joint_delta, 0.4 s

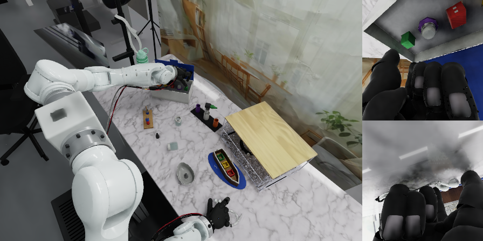R joints -126 -57 89 -91 -40 0 -22, 320 -347 4, 52 64 -56, -78 63 -1, 48, tips -10 -114 196, 12 -164 198, 11 -119 114, 15 -111 103, 21 -115 96. L joints 50 -54 -41 -68 37 30 -18, 636 284 123, 24 -33 -91, 80 60 0, 31, tips -30 135 201, -22 166 201, -11 118 119, -7 114 105, 2 117 92. Camera 42 -428 964, 37 47 -80, 79 -61 0

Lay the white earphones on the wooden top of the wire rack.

R501500499499500501500466t509492498i508518486r500500500 L500500500500500500500503i500499500l500500500
